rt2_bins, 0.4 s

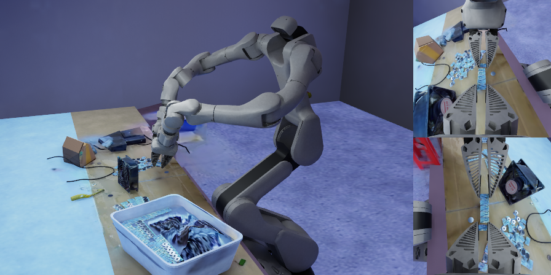R 543 -98 51, 29 36 -89, 95 -23 22, 25. L 565 -5 75, 7 -57 -82, -94 23 -24, 26. Camera 969 1685 823, -32 -88 -34, -94 34 0

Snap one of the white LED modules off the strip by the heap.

0 113 97 113 154 149 127 255 126 127 126 128 129 128 255
